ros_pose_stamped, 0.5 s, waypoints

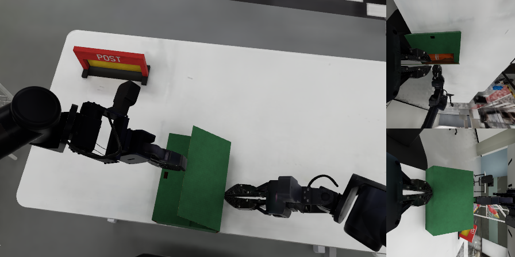R 308 -52 46, 3 87 -50, 100 -4 0, 0. L 344 85 176, -3 -70 -71, -3 -71 70, 11. Camera 141 28 926, 37 4 -93, 12 -99 0
right_pose: {position: {x: 0.3081, y: -0.0520, z: 0.0460}, orientation: {x: -0.623, y: -0.601, z: -0.360, w: 0.346}}
right_gripper: {position: 0.0000}
left_pose: {position: {x: 0.3439, y: 0.0854, z: 0.1763}, orientation: {x: 0.925, y: -0.017, z: -0.007, w: 0.380}}
left_gripper: {position: 0.0114}

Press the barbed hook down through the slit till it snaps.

right_pose: {position: {x: 0.3082, y: -0.0521, z: 0.0458}, orientation: {x: -0.624, y: -0.601, z: -0.360, w: 0.346}}
left_pose: {position: {x: 0.3434, y: 0.0844, z: 0.1770}, orientation: {x: 0.925, y: -0.018, z: -0.007, w: 0.380}}
left_gripper: {position: 0.0000}
